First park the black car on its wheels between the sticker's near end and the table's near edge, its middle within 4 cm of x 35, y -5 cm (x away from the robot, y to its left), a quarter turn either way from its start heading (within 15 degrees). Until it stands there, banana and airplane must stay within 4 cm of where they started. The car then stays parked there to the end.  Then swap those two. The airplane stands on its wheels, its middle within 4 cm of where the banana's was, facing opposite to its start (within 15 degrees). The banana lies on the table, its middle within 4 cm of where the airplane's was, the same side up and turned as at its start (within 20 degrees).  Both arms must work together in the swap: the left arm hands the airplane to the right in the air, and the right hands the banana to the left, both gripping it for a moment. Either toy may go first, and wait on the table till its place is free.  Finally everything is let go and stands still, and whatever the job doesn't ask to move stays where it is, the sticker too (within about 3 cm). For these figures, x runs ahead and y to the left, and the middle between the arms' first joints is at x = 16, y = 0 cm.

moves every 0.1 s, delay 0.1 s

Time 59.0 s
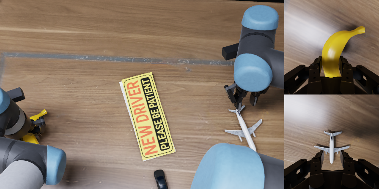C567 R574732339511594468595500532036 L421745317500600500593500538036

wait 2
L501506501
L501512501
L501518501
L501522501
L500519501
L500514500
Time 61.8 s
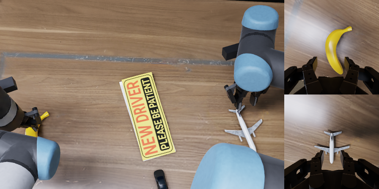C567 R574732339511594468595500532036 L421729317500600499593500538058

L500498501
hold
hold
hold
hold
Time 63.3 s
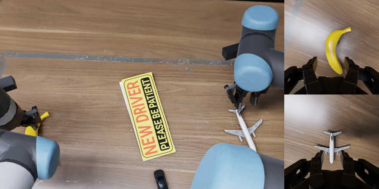C567 R574732339511594468595500532036 L421728317500600500593500538058

done
